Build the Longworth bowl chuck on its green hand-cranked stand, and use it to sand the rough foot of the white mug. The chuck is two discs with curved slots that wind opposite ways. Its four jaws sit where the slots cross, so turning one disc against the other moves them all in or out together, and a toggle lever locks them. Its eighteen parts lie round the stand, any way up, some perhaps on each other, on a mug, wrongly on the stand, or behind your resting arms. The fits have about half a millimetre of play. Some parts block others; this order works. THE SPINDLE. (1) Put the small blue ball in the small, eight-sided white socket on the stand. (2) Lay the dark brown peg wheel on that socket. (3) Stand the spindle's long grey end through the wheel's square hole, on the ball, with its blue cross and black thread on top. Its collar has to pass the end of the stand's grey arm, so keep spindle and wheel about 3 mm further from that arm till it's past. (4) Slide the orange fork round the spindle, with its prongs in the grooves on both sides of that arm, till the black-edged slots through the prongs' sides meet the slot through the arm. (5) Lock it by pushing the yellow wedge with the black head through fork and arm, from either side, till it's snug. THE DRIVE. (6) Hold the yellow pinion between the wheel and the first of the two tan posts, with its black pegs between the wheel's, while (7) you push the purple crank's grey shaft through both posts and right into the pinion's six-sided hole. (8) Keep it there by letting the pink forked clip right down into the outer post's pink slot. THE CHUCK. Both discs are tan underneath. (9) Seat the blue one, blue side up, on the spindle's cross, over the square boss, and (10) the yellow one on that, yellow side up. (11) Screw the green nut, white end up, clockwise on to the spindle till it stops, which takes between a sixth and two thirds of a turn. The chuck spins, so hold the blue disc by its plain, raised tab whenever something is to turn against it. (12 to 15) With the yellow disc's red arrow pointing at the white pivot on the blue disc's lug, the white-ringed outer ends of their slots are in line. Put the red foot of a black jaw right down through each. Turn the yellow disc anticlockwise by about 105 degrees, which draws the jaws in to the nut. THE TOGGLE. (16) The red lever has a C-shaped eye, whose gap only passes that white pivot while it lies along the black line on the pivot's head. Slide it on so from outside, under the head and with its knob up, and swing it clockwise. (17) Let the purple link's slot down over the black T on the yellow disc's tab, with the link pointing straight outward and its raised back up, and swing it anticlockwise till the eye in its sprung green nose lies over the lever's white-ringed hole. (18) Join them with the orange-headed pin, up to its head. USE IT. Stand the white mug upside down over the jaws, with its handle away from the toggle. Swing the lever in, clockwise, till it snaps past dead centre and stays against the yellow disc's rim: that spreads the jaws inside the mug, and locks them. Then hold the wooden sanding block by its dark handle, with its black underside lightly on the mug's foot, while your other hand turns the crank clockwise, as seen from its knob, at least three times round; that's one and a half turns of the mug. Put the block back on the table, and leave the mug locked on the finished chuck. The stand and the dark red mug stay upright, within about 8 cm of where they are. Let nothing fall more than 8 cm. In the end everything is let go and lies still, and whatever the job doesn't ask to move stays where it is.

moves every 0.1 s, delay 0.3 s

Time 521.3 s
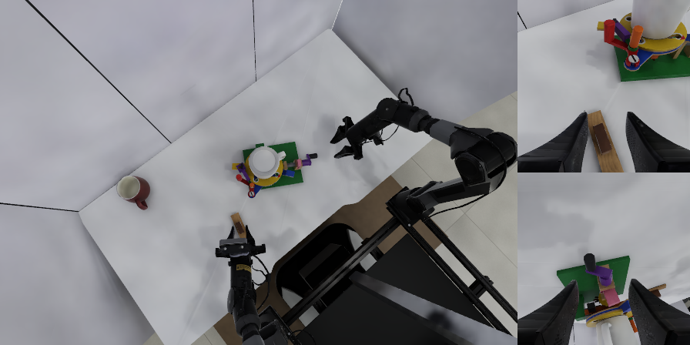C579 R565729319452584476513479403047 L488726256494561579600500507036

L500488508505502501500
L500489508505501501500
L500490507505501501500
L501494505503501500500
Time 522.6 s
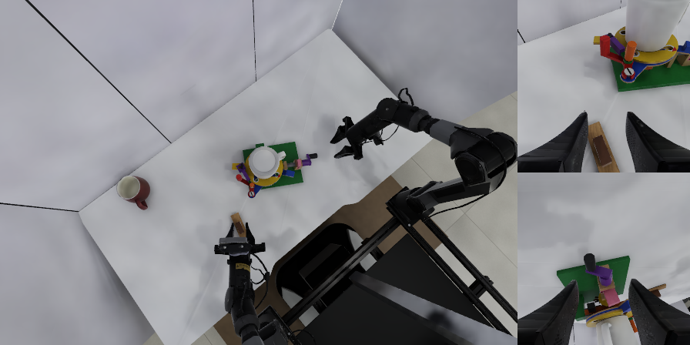C579 R565729319452584476513479403047 L488723258496557582600501505036

hold
hold
hold
hold
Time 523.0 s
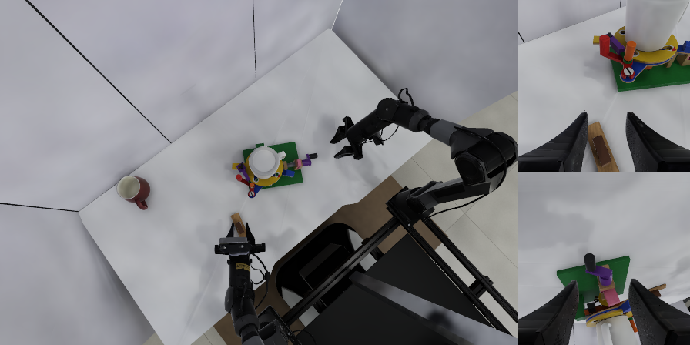C579 R565729319452584476513479403047 L488723258496557582600501505036

hold
hold
hold
hold
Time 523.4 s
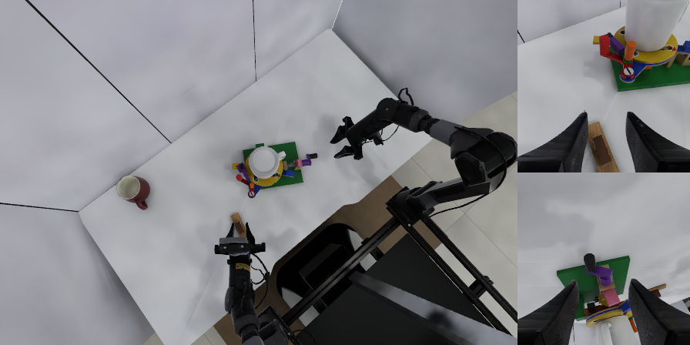C579 R565729319452584476513479403047 L488723258496557582600501505036

done
